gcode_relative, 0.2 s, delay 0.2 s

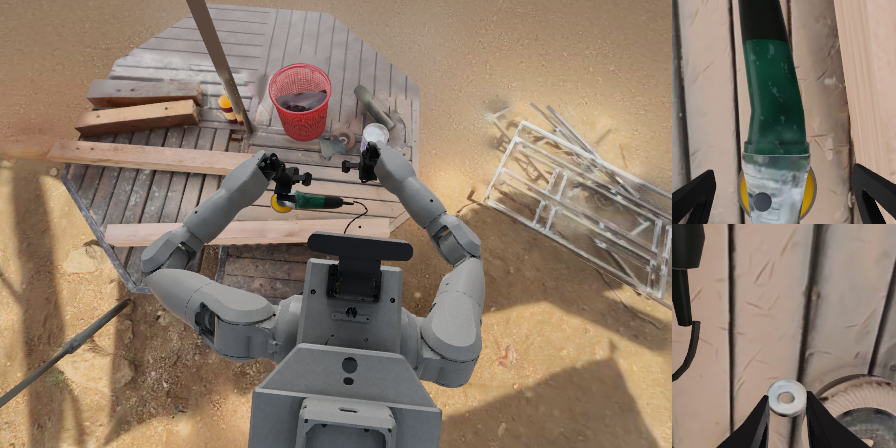R 630 -34 83, -2 12 -99, 99 11 -1, 23. L 511 226 147, -1 -35 -94, -100 1 1, 84. Camera -2 31 1299, 33 2 -94, 11 -99 2

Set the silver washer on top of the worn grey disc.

T1 G91 G1 X20.9 Y-18.5 Z-0.4 A0.1 B-0.1 C0.0 S9.8
T2 G91 G1 X0.0 Y0.0 Z0.0 A0.0 B0.0 C0.0 S84.9
